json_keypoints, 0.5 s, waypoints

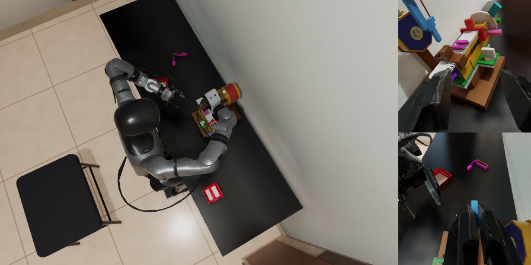R 313 75 240, -9 89 -45, 99 14 7, 6. L 224 118 149, 58 -77 -25, -80 -50 -34, 49. Camera 87 -322 1257, 12 25 -96, 90 -44 0
{"right": {"points": [324.4, -31.3, 294.0, 300.4, 73.3, 238.9, 325.8, 76.9, 240.7]}, "left": {"points": [154.0, 210.5, 178.6, 196.4, 100.6, 137.1, 251.9, 135.0, 160.7]}}

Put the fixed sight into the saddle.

{"right": {"points": [327.4, -28.3, 288.4, 310.3, 79.6, 237.7, 330.2, 81.1, 238.2]}, "left": {"points": [154.1, 210.5, 178.7, 196.4, 100.6, 137.1, 252.0, 135.1, 160.8]}}
